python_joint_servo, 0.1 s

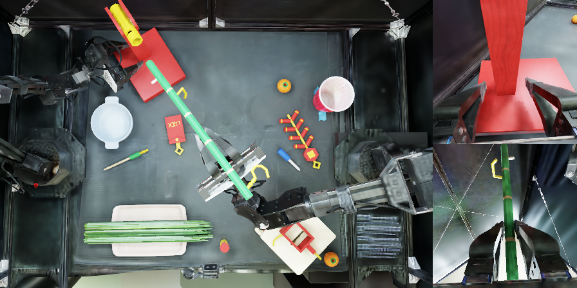R joints 17 9 18 -115 82 -60, 49 15 382, 76 58 30, -60 80 -4, 13. L joints 69 16 59 -140 58 169, 318 226 63, 52 -79 -34, -84 -55 0, 58. Camera -6 4 1005, 6 -2 -100, 0 -100 2
right.servo_j([0.299, 0.166, 0.307, -1.999, 1.431, -1.042])
right.gripper.move(0.013)
left.servo_j([1.210, 0.273, 1.027, -2.435, 1.013, 2.954])
left.gripper.move(0.058)

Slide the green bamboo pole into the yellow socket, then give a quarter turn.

right.gripper.move(0.000)
left.servo_j([1.193, 0.300, 0.994, -2.449, 1.007, 2.954])
